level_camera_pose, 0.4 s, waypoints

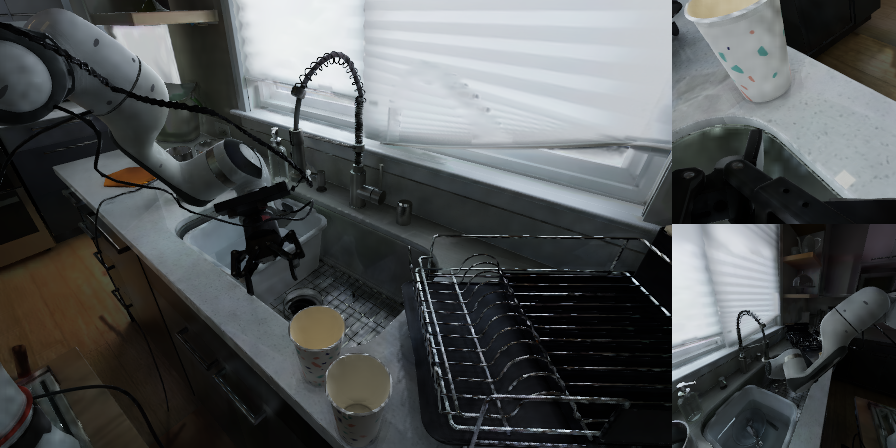R -135 469 515, 27 42 -86, -95 26 -17, 88. Camera 537, -1 53 85, 100 3 0
R466617379527542414405526483088

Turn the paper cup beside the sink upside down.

R484621360535500406406500465088
